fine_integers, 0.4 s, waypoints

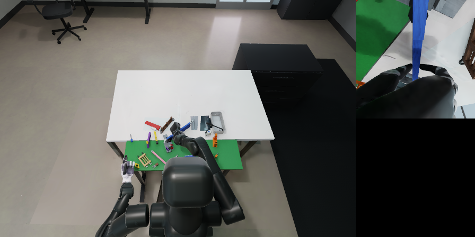R 586 4 62, 32 -35 -88, 78 63 3, 12, tips 3 95 165, 2 129 183, -10 96 122, -27 101 119, -48 106 117. L 358 342 171, 71 -14 70, 70 29 -65, 19, tips -4 104 163, -3 145 171, 7 110 114, 24 113 115, 42 111 114. Camera -88 40 1249, 56 -3 -83, -4 -100 1
58615,379,6222,11585,24056,-2553,1178,252,9533,16472,154,12902,18340,-1044,9593,12161,-2725,10116,11928,-4782,10594,11746,35810,34233,17086,-3927,7663,-12520,1933,-435,10419,16303,-297,14469,17118,661,10974,11420,2430,11254,11543,4229,11063,11363

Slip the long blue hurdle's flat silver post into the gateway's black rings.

58798,669,6132,11183,23800,-2717,0,252,9481,16495,154,12858,18325,-1043,9594,12159,-2725,10117,11928,-4782,10594,11746,35825,34221,17089,-3927,7668,-12530,2464,-430,10505,16273,-294,14384,17093,661,10974,11419,2430,11254,11543,4229,11063,11363
